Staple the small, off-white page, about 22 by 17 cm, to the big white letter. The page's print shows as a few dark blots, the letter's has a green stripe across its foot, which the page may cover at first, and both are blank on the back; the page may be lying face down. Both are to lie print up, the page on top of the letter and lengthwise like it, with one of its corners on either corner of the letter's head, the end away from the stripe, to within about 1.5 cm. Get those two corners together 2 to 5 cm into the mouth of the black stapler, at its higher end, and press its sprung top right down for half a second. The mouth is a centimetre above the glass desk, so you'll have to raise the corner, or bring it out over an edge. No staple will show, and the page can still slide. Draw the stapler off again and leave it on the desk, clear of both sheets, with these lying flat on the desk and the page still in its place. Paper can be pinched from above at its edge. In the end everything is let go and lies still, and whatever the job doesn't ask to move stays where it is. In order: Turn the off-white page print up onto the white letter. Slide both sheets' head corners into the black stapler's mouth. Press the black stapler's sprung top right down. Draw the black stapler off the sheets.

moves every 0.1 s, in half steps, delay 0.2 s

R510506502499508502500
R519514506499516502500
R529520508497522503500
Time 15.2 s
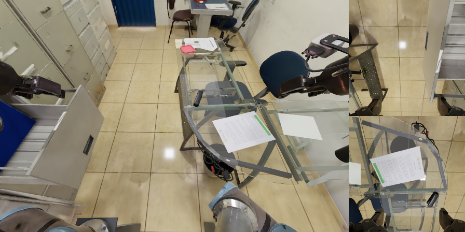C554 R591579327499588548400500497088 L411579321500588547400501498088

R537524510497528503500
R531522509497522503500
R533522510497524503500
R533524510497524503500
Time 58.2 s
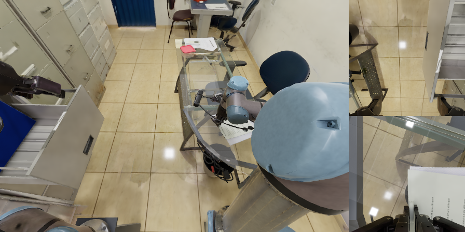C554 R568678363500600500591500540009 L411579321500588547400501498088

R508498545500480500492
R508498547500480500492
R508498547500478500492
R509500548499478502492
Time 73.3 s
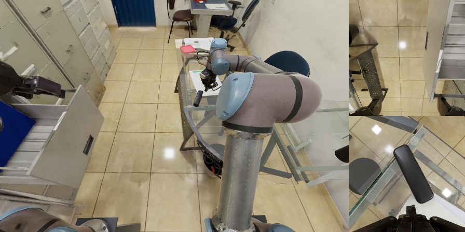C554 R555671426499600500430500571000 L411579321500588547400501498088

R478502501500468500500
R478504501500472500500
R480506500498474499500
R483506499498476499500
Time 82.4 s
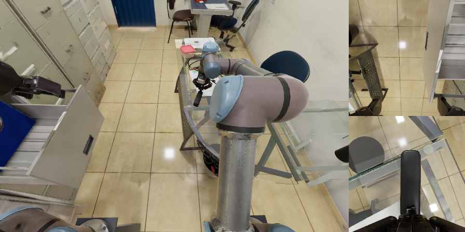C554 R547676427500600502406499535000 L411579321500588547400501498088

R502518495
R503516493
R501516492
R501516492
R501516492
R501516492
R501516492
R501516492
R501516492
R501516492
R501516492
R501516492
R501518492
R501518492
R501518492
R501516492
R501516492
R501516492
R501516492
R501516492
R501516492
R501516492
R501516492
R501516492
R501516492
R501516492
R501518492
R501518492
R501518492
R501518492
R501518492
R501516492
R502516490
R502516490
R502516490
R502516490
R501516492
R501516492
R501516492
R502510490
R502504490
R502478490
R500450489
R495452481498500499524
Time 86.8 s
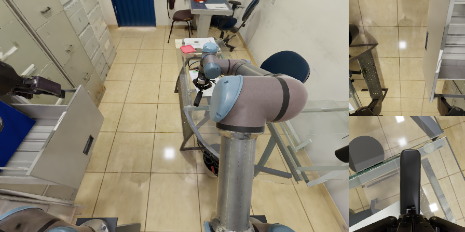C554 R547677427500600502406499535000 L411579321500588547400501498088

R492460473500500500524
R488474464500500500524
R487476470502500501524
R487484466502500501534
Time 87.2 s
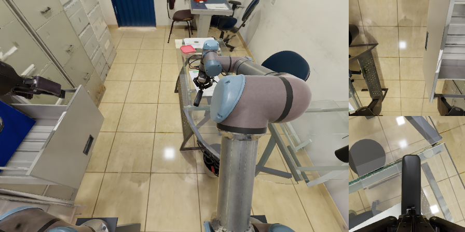C554 R547672425500600500406500535013 L411579321500588547400501498088

R486488463500500500523
R483488460500500500523
R486490468500500500523
R485494465500500500527
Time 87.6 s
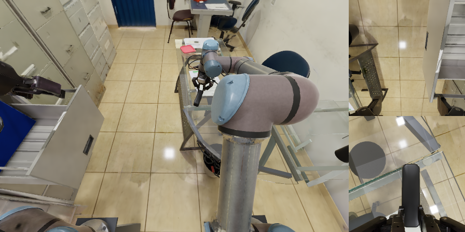C554 R545671420500600500406500535036 L411579321500588547400501498088

R486498463500500500516
R485500460500500500517
R488500468502500501517
R490506474502500501505
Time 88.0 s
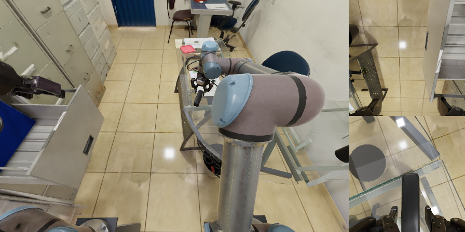C554 R543671416500600500406500535061 L411579321500588547400501498088

R490512478
R491518481
R492520483
R493520486
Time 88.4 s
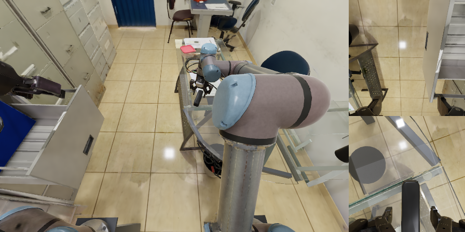C554 R542672413500600500406500535064 L411579321500588547400501498088

R495518487
R495516491
R496516494
R497516497
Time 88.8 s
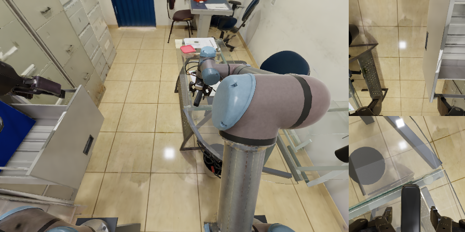C554 R542675411500600500406500535064 L411579321500588547400501498088

R497516497
R499518497
R499518497
R499516497
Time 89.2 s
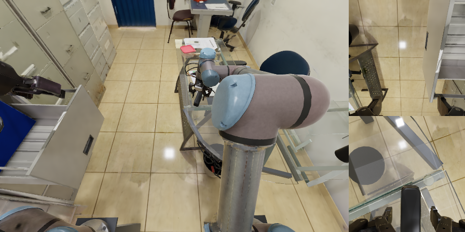C554 R542676411500600501406499535064 L411579321500588547400501498088

R499514497
R499514497
R498512499
R498512499
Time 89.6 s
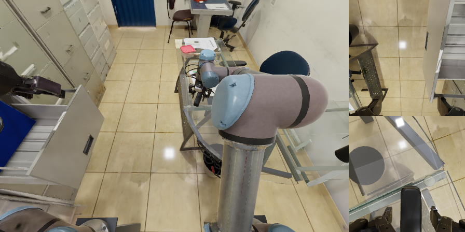C554 R542678411500600501406499535064 L411579321500588547400501498088

R498512499
R499512497
R499510497
R499510497
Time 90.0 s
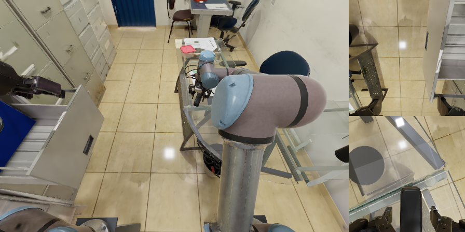C554 R542679411500600501406499535064 L411579321500588547400501498088

R499510497
R498510499
R498512499
R498510499
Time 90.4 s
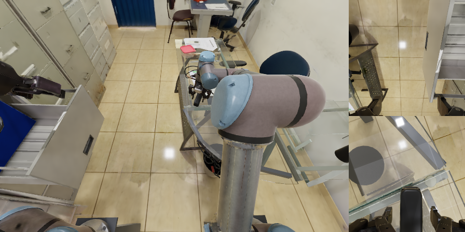C554 R542680411500600501406499535064 L411579321500588547400501498088

R499508497
R499506497
R499506497
R499504497
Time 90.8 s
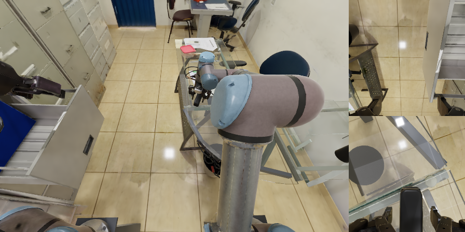C554 R542681411500600501406499535064 L411579321500588547400501498088

R499504497
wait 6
R499498502500500500460
R499498502500500500460
R499498502500500500460
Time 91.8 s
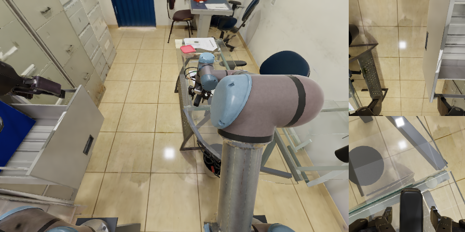C554 R541681411500600501406499535064 L411579321500588547400501498088

R502498501
R502498501500502500460
R502500501500502500463
R502500501500500500463
